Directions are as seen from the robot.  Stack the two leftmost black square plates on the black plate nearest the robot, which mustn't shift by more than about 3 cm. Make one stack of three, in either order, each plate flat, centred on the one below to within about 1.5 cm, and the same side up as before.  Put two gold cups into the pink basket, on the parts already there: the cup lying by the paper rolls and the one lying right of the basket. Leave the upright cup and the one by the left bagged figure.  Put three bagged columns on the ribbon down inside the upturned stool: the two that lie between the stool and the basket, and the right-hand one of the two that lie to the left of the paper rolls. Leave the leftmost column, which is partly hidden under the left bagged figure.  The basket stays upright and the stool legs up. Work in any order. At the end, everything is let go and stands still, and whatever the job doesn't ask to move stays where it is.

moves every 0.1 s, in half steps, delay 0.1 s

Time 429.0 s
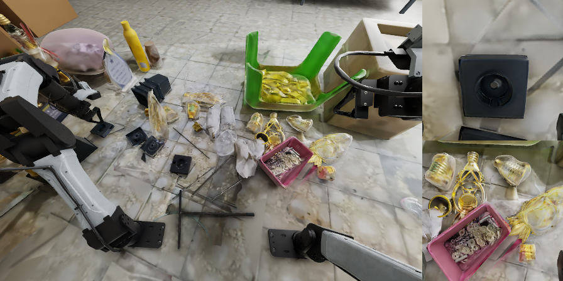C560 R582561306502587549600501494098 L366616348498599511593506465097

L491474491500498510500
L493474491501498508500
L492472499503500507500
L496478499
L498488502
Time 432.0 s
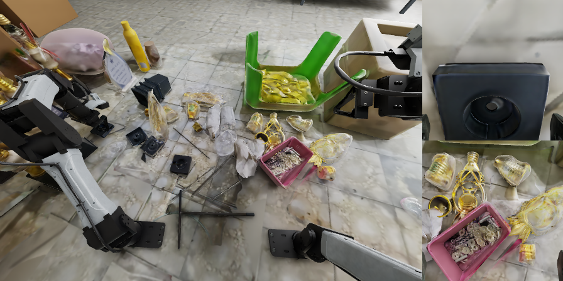C560 R582561306502587549600501494098 L365630347500600502594500465085

L503532496495500495488
L503532496494500497488
L503528496494500497488
L502528498496500497488
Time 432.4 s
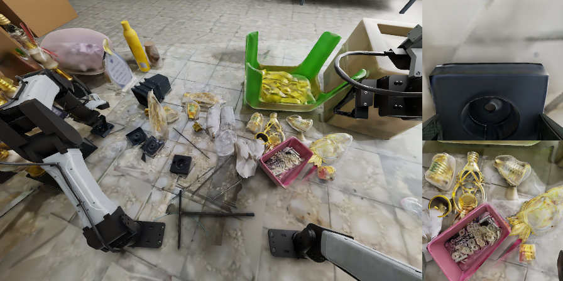C560 R582561306502587549600501494098 L365630346501600501594500465067

L500526500496500497488
L500526500496500497488
L500524500496500499488
L500526498496500499488
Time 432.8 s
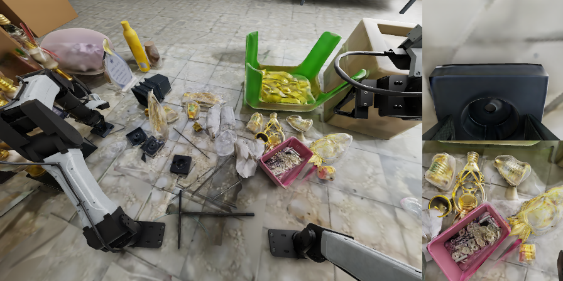C560 R582561306502587549600501494098 L365630347501600501594499465049

L501526496496500499488
L503524496496500497488
L503526494494500497488
L505524495494500497488
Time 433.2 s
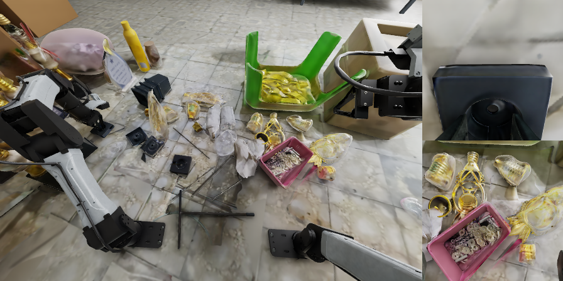C560 R582561306502587549600501494098 L364630347500600502594501465031

L507524493495500495488
L511524492495500493488
L516524490493500493489
L518524489493502491491
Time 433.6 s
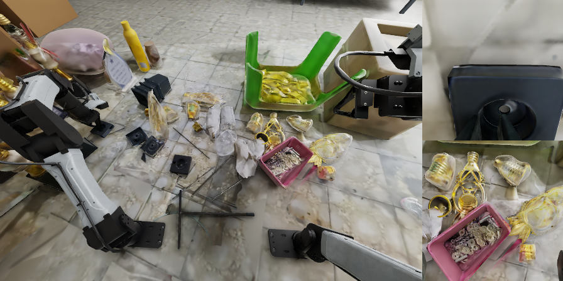C560 R582561306502587549600501494098 L362630348497600503594504465013

L522524487492502489494
L527524484492502487495
L531524485490502486500
L531524483490502486500
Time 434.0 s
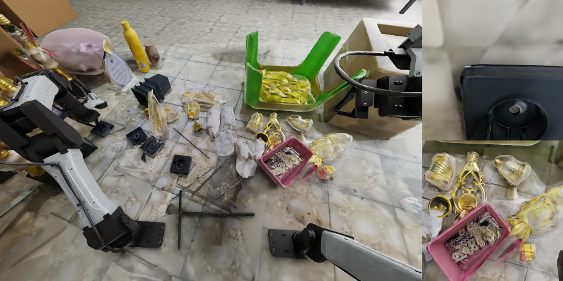C560 R582561306502587549600501494098 L361630348495600504594506465000

L531524483490502486500
L529524482490500486500
L531502483492502489504
L531480483494502489500
L529450482501502494500
L529420482507502497500
L529400484510502500500
L524378492517502505500
L518378499521502507500
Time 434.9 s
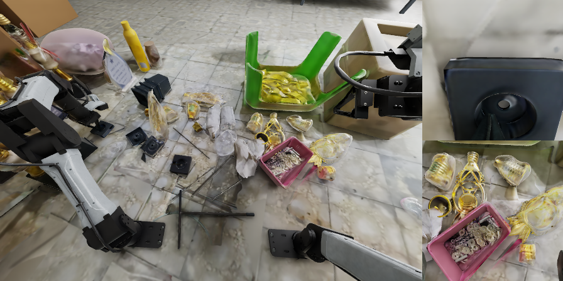C560 R582561306502587549600501494098 L362630346497600502594504465000

L518388501519502505500
L515410506517502505500
L513428506514502502500
L515432506514502502500
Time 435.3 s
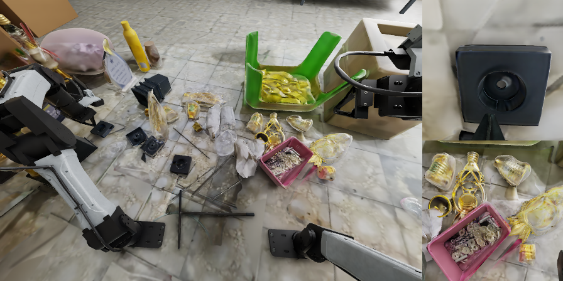C560 R582561306502587549600501494098 L362624346495600505594507465000

L513432506514502502500
L512432504514502502500
L510440504512500502500
L510458500506500501500
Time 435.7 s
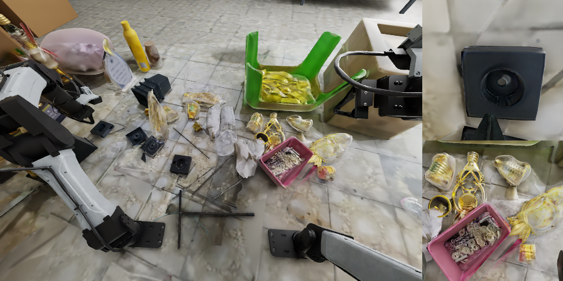C560 R582561306502587549600501494098 L363619346494599509593509465000

L507484497
L504502499
L502504500
L499504504
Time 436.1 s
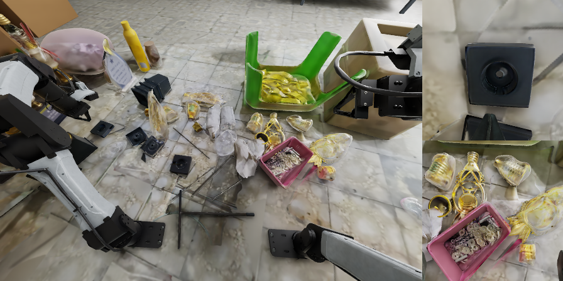C560 R582561306502587549600501494098 L364615346494599510593509465000

L499504506
L497504506
L497506504
L498508502
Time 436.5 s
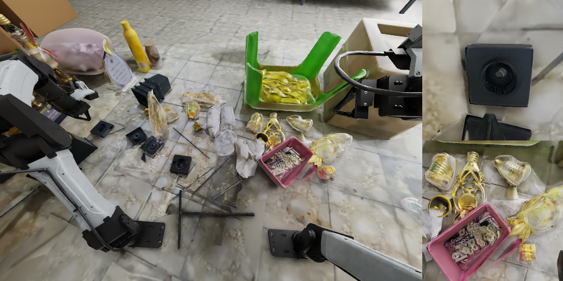C560 R582561306502587549600501494098 L364614346494599511593510465000

L498508502
L498508502
L498508502
L498510500
L498510500
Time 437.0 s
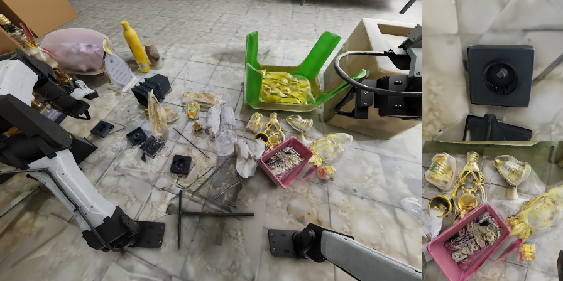C560 R582561306502587549600501494098 L364613346493599511593510465000

L500512500
L500510500
L500506500
hold
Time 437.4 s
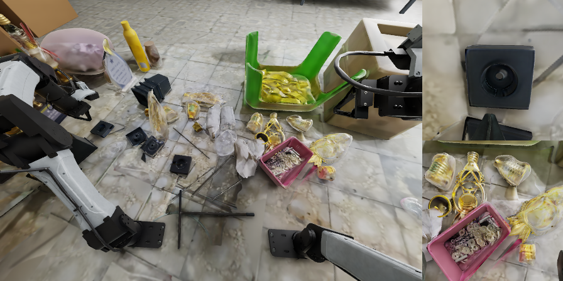C560 R582561306502587549600501494098 L364615346494599510593509465000

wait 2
L498498500502500500540
L498498500502500500540
L498500500500500500540
L500500500500500500540
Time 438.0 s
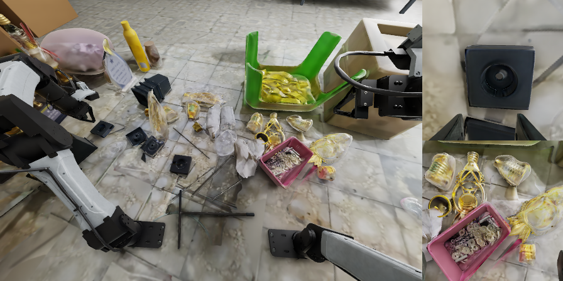C560 R582561306502587549600501494098 L364615346494599510593509465043

L500500500500500500540
L500500500500500500531
L500500500500500500516
L500500500500500500506
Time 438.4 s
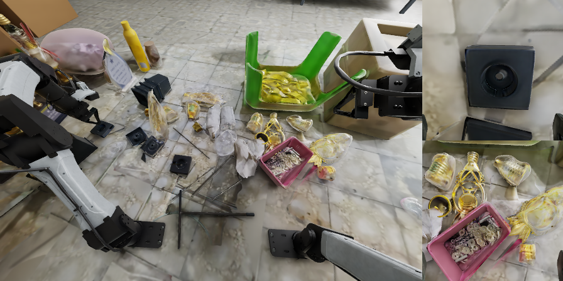C560 R582561306502587549600501494098 L364615346494599510593509465094

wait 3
L502520500496500497500
L504542501493502495500
L504562501489502492500
L506576501487502492500
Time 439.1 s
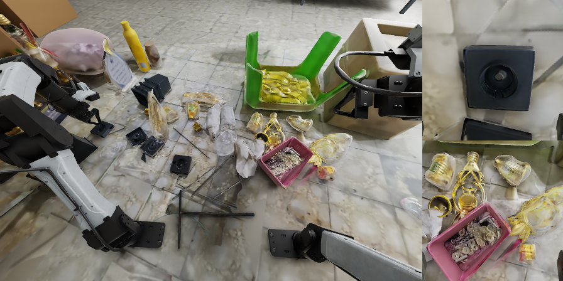C560 R582561306502587549600501494098 L364617346495599509593508465097

L504558503491502495500
L503544505493502495500
L504536503494502497500
L502538502494500497500
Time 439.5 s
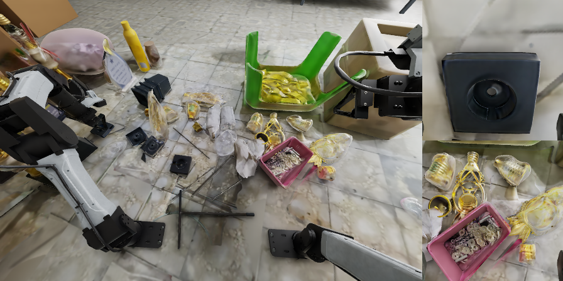C560 R582561306502587549600501494098 L365626346499600503594502465097

L502528502
L502526502
L502526502496500497500
L502530500
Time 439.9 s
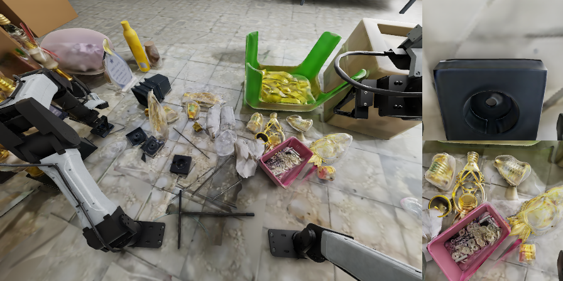C560 R582561306502587549600501494098 L365629346499600502594501465097

L502534498494500497500
L502530500494500497500
L502526500
L502520500
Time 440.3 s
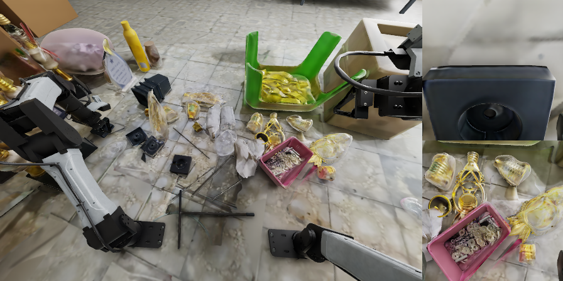C560 R582561306502587549600501494098 L365633346501600500594499465097

L502510502
L500504502
L502504502
L502504502
L502504502
L500504502
L500504502
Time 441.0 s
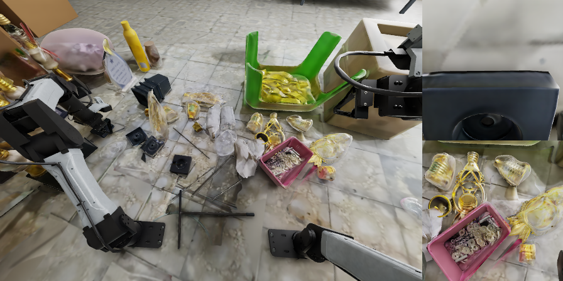C560 R582561306502587549600501494098 L365634346501600500594499465097

hold
hold
hold
hold
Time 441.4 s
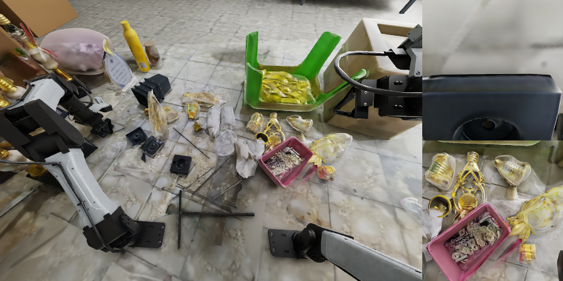C560 R582561306502587549600501494098 L365635346501600500594499465097

hold
L500500498498502500494
L500500498498502500494
L501500496498502500488
L503500494498500498488
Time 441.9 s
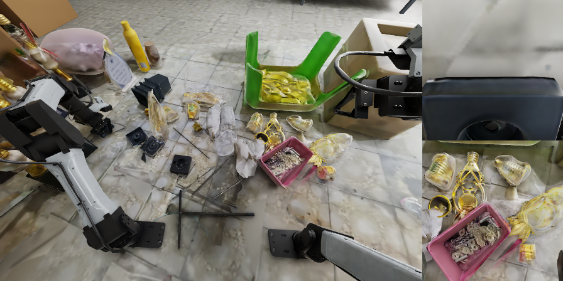C560 R582561306502587549600501494098 L365635347501600500594499465090

L503500492498500498488
L503500494498500498488
L503500494498500498488
L503500494498500498488
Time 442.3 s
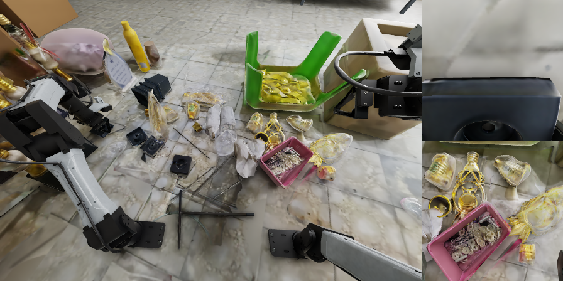C560 R582561306502587549600501494098 L365635347501600500594499465075

L503500494498500498494
L503500494498500498494
L503478494500500500494
L503456494504500503504
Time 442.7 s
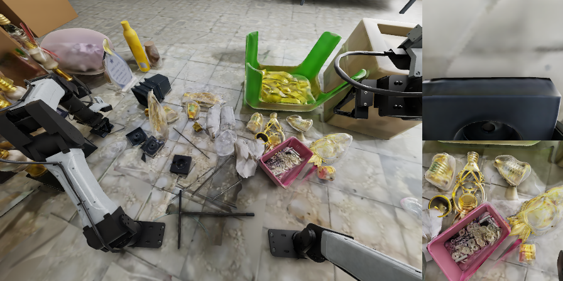C560 R582561306502587549600501494098 L365635347501600500594499465074

L501426496509500505500
L501396496515500510500
L498376500520500513500
L495366505526500516500
L493394509524500516500
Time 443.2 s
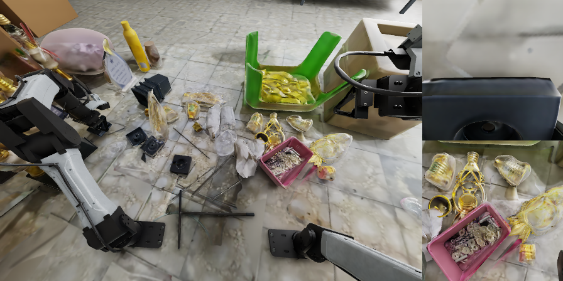C560 R582561306502587549600501494098 L366627346500600502594501465074

L495430505517500511500
L493458507513500508500
L492468511511500508500
L490464513513500508500
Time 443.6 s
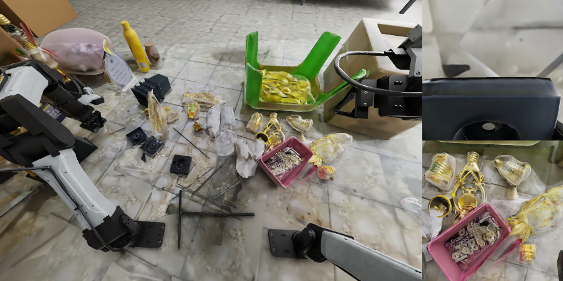C560 R582561306502587549600501494098 L366621345498600505594504465074

L490462515513500508500
L490462515513500508500
L490466513511500508500
L493476509509500505500
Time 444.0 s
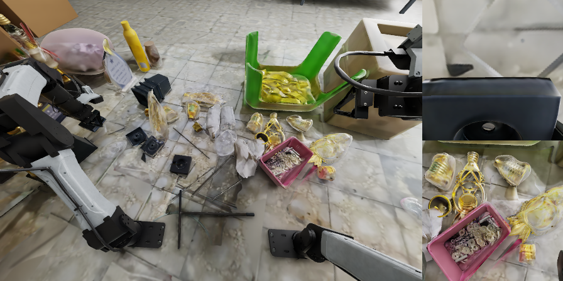C560 R582561306502587549600501494098 L366618346496600508593507465074

L495490505
L497502504
L500508500
L502510498
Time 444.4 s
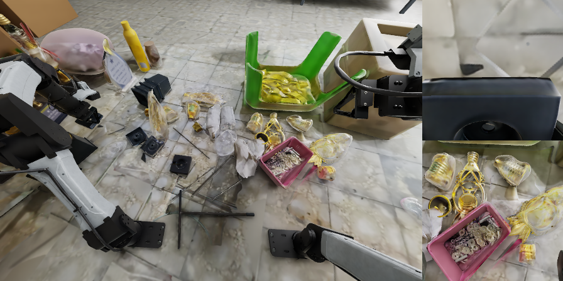C560 R582561306502587549600501494098 L365615347494599511593510465074

L502510498
L502508498
L500504500
L500504500
L500504500
L500504502
L500504502
L523506485498500498500
L545506471498498498500
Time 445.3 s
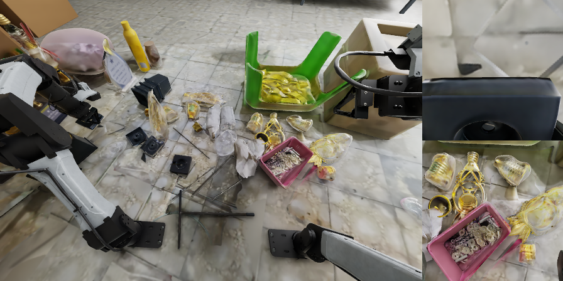C560 R582561306502587549600501494098 L365616346494599511593510465074

L566502456498494498500
L573480461504494503500
L567468472509492505500
L565474470509490505500
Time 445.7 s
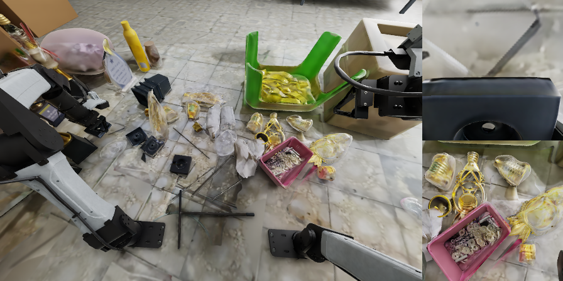C560 R582561306502587549600501494098 L376619338498600505593504464074

L564484465506488503500
L567492460504486503500
L569492460504486503500
L571492458504486503500
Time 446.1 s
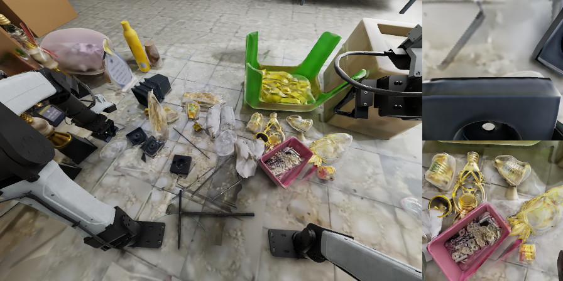C560 R582561306502587549600501494098 L388618331498600506594504467074

L571490460504486503500
L571492460502486502500
L571494458502486502500
L572496457500486502500
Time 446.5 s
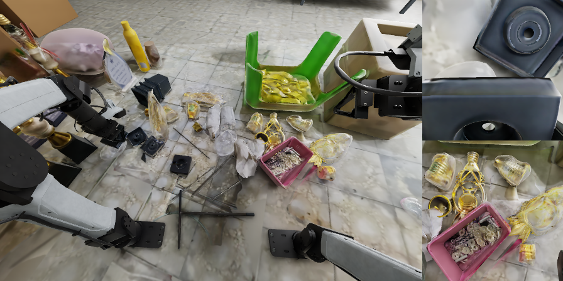C560 R582561306502587549600501494098 L400618324499600506595503469074

L572496455500484502500
L572498457500484502500
L574500457500484502500
L574500457500484502500
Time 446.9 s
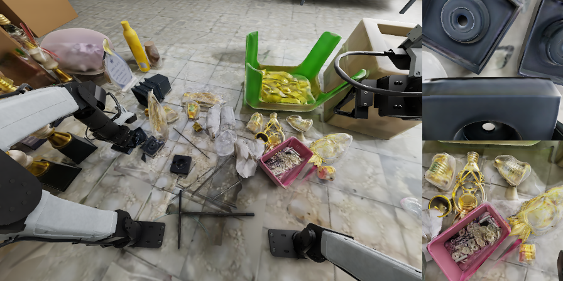C560 R582561306502587549600501494098 L414618317500600505596502471074

L573500459500484502500
L573500459498482502500
L573502461498482502500
L575502461498480502500
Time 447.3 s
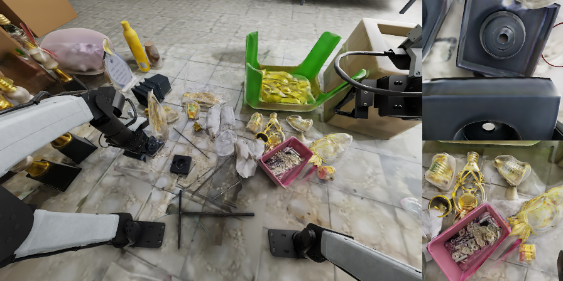C560 R582561306502587549600501494098 L427618311500600504596501473074

L575504459496480501500
L577504463496480501500
L576504465496480501500
L576504465496480501500
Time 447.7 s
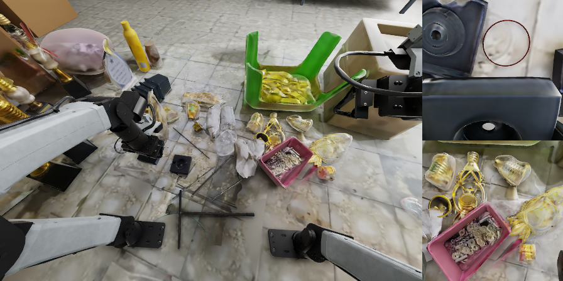C560 R582561306502587549600501494098 L441619306501600503597500476074

L576504467496478501500
L571502473496478501500
L560504477494480501500
L547504483494480501500
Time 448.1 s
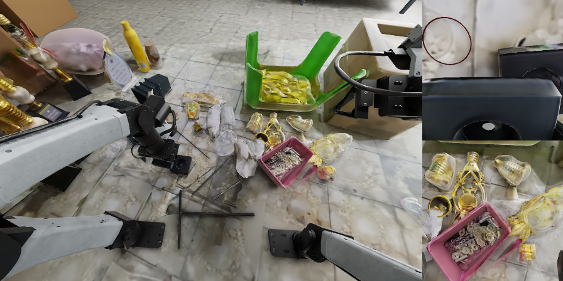C560 R582561306502587549600501494098 L455619302502600503598499479074

L530504490495484503500
L527502496495486503500
L527500498496488501500
L526500500496490501500
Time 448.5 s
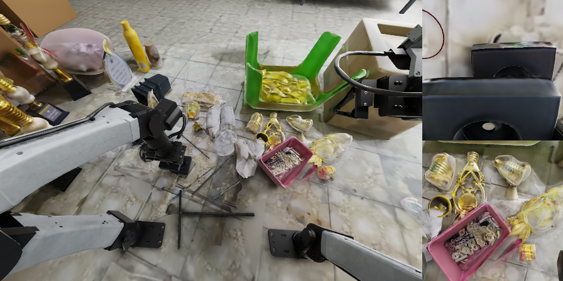C560 R582561306502587549600501494098 L460620300501600502599499483074

L523502497496490501500
L521500497496492501500
L520500499496492501500
L522500499496492501500
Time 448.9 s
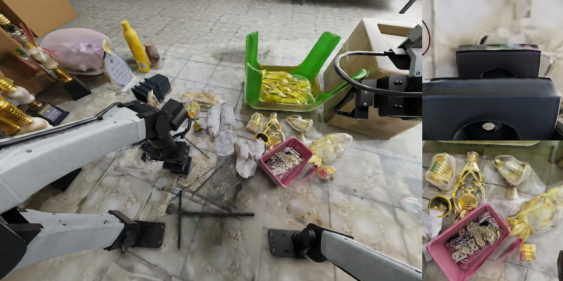C560 R582561306502587549600501494098 L464620300501600501599499485074

L521502497496494501500
L515502496496494501500
L508500499498494502500
L504500501498494502500
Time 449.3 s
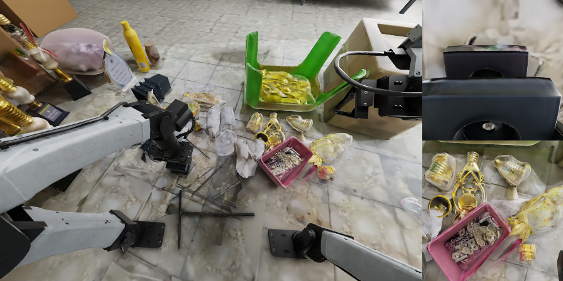C560 R582561306502587549600501494098 L466620300501600501599499486074

hold
L504500501
L504500501
hold
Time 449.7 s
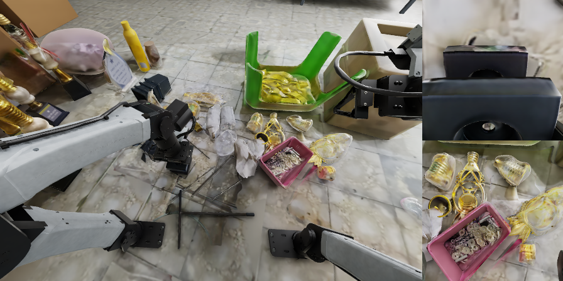C560 R582561306502587549600501494098 L466620300501600501599499487074

hold
hold
L497500495
L497500495
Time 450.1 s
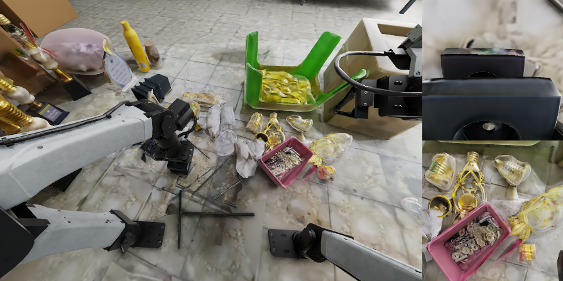C560 R582561306502587549600501494098 L467620301501600501599499488074

L497500495
hold
hold
hold
